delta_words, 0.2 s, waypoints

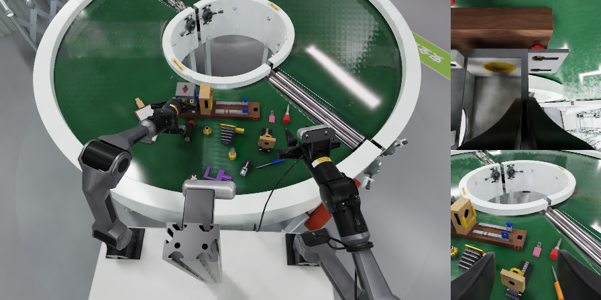R 203 628 391, -19 35 92, 98 -2 21, 53. L -178 830 652, 5 59 80, -100 1 5, 6. Camera 921, 1 88 47, 100 -1 0

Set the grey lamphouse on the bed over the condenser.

R right 0 tipaway 0 open 1 L down 3 near 1 tipaway 0 close 6
